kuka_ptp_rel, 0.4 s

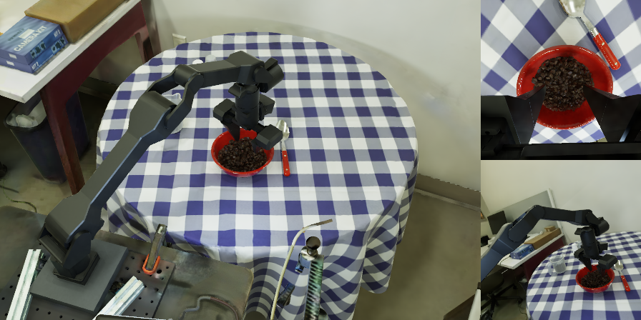R joints -25 153 130 -66 0 0, 458 -214 65, 1 0 -100, -43 -90 -1, 62. Camera -320 -432 903, 64 19 -74, 28 -96 -1

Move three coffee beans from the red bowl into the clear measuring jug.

PTP_REL {A1 0.08, A2 4.72, A3 1.24, A4 1.84, A5 0.34, A6 0.11}
GRIP(61.7)
